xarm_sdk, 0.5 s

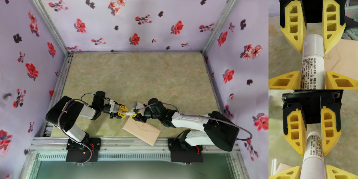R 159 11 105, 19 87 -46, 98 -20 2, 24. L 168 54 88, -17 -97 -16, -98 19 -8, 24. Camera -160 -8 937, 50 1 -86, 0 -100 -1
right.set_servo_cartesian([159.0, 10.5, 105.2, 176.9, -62.8, 81.1])
right.set_gripper_position(219)
left.set_servo_cartesian([168.4, 53.7, 88.1, -153.9, -79.8, -126.5])
left.set_gripper_position(223)

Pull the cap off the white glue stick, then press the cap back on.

right.set_servo_cartesian([145.3, -40.2, 122.0, 179.2, -62.0, 80.8])
right.set_gripper_position(0)
left.set_servo_cartesian([166.4, 65.5, 70.8, -174.0, -80.9, -105.6])
left.set_gripper_position(0)
